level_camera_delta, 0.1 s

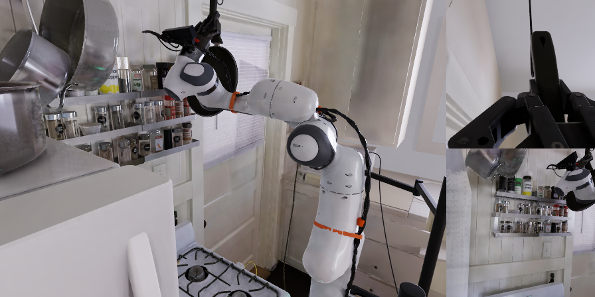R -34 -179 1101, 40 -78 49, 77 -1 -64, 26. Camera 837, 0 28 96, 100 0 0

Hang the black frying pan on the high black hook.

R496503505497498500474
